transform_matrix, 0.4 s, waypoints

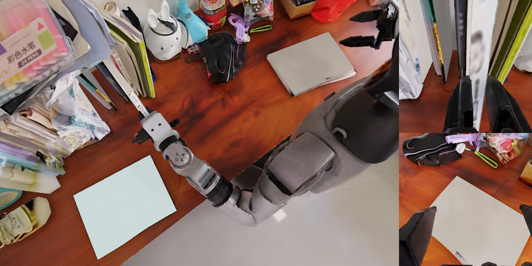R 170 -269 183, 72 34 -61, 41 -91 -3, 81. L 315 287 133, 99 0 -16, 1 -100 4, 12. Camera 34 315 701, 25 -18 -95, -59 -81 0
right matrix: 0.562 0.405 0.721 0.170 0.228 -0.914 0.336 -0.269 0.795 -0.025 -0.606 0.183; gripper: 0.081
left matrix: 0.161 0.011 0.987 0.315 0.041 -0.999 0.005 0.287 0.986 0.039 -0.162 0.133; gripper: 0.012

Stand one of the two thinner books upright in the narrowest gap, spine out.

left matrix: 0.087 0.009 0.996 0.367 0.036 -0.999 0.006 0.288 0.996 0.035 -0.088 0.120; gripper: 0.000
